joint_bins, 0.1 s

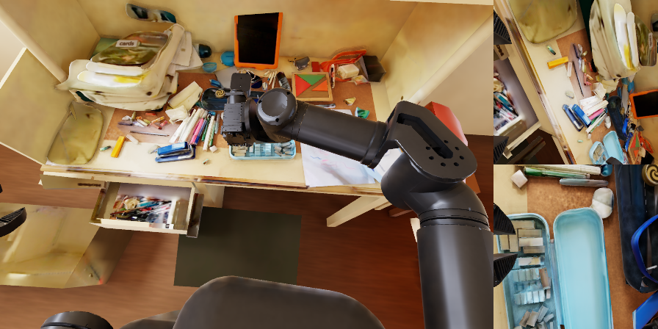R joints 89 -170 -84 -78 -159 19 -76, 504 59 84, 26 -1 -97, 0 -100 0, 21. L joints 26 34 73 -122 4 50 -97, 262 539 201, 69 -43 -59, -50 -86 4, 94. Camera 148 19 714, 41 3 -91, 7 -100 0

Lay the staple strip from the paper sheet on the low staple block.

129 129 128 122 128 124 127 56 128 128 128 128 128 128 128 255
